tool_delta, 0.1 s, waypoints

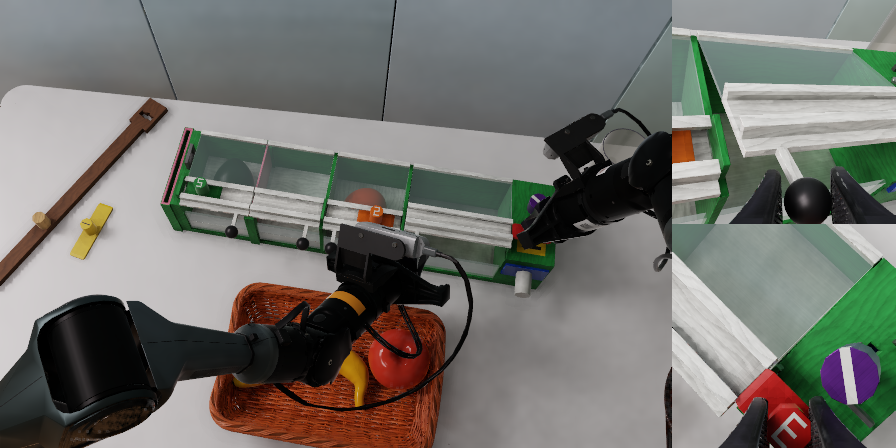R 257 792 360, -33 93 18, 81 18 55, 17. L 101 809 330, 58 45 68, 81 -40 -43, 18. Camera 939, 0 91 41, 100 0 0

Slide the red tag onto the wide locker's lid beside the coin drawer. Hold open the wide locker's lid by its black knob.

R503494505498501501493 L500500499500499500494
